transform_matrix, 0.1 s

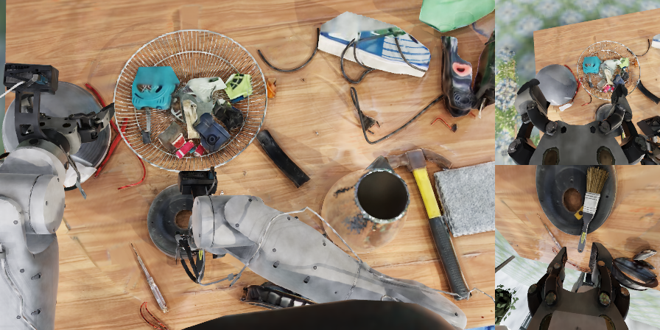R 324 73 95, 4 26 -96, -3 -96 -26, 43. L 558 245 285, 80 -13 -58, -16 -99 -1, 120. Camera 190 1 1056, 28 -4 -96, -14 -99 0
right matrix: 0.999 -0.026 0.035 0.324 -0.034 -0.965 0.262 0.073 0.027 -0.263 -0.965 0.095; gripper: 0.043
left matrix: 0.572 -0.164 0.804 0.558 -0.105 -0.986 -0.126 0.245 0.814 -0.013 -0.581 0.285; gripper: 0.120

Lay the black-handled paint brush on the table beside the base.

right matrix: 0.998 -0.064 0.028 0.321 -0.069 -0.962 0.262 0.076 0.010 -0.264 -0.965 0.088; gripper: 0.042
